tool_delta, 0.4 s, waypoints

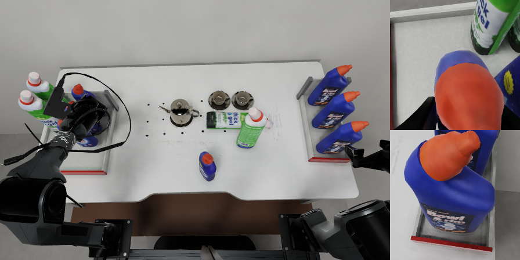R 474 655 237, -8 70 71, 99 -1 13, 99. L -415 676 320, -61 78 13, 17 -2 98, 38. Camera 862, -3 91 41, 100 3 0

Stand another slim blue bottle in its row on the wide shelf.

R500500500500500500501 L492499512500502501462
